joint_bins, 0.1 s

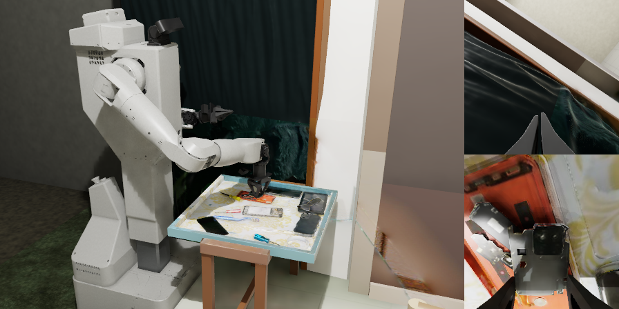R joints -58 -15 91 82 30 -3 78, 493 118 19, 0 -2 -100, 36 93 -1, 45. L joints -57 2 9 -148 -50 -10 -10, 303 261 344, 97 0 26, 22 -52 -83, 3. Camera 1020 -1649 877, -33 88 -34, 94 35 0

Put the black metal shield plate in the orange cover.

127 128 128 127 127 134 128 115 128 128 128 128 128 128 128 8
